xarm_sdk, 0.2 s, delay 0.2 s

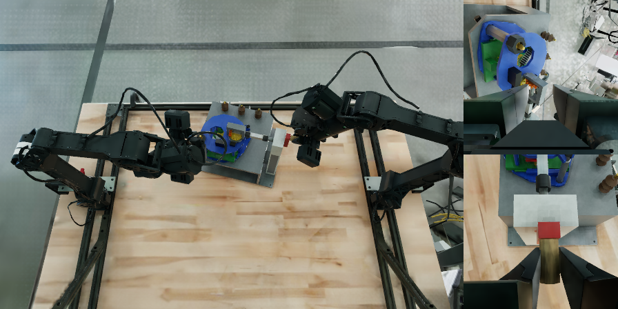R 117 -156 231, 17 48 -86, 97 -26 4, 14. L 97 130 274, 70 -38 -61, 66 1 75, 27. Camera -310 19 1023, 43 1 -90, 0 -100 -1
right.set_servo_cartesian([117.1, -156.4, 231.5, 177.2, -30.7, 76.5])
right.set_gripper_position(154)
left.set_servo_cartesian([97.0, 129.7, 273.8, 128.9, 14.9, 73.2])
left.set_gripper_position(283)

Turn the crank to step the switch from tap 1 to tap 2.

right.set_servo_cartesian([117.4, -156.5, 230.4, 177.0, -30.3, 76.5])
right.set_gripper_position(0)
left.set_servo_cartesian([94.9, 172.6, 282.6, 128.9, 14.7, 76.5])
